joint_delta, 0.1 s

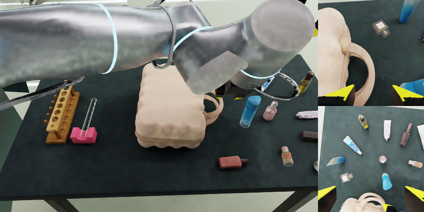R joints 73 -27 -59 92 -19 10 100, 649 -346 380, 11 0 -99, -98 -16 -11, 85. L joints -42 -68 10 72 52 34 -60, 591 -181 166, 44 -2 -90, -6 -100 0, 42. Camera 99 20 699, 65 2 -76, 0 -100 -3

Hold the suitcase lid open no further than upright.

L502500500499500501503499
